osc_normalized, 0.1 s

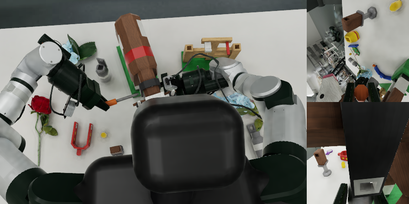R 319 6 150, -12 97 -22, 99 12 -1, 37. L 286 165 213, -48 -62 -62, 69 17 -70, 18. Camera 60 26 1192, 22 -2 -98, -8 -100 0

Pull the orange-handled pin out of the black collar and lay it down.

[0.000, 0.000, 0.000, 0.000, 0.000, 0.000, 1.00, -0.005, 0.025, -0.002, 0.000, 0.000, 0.000, 1.00]
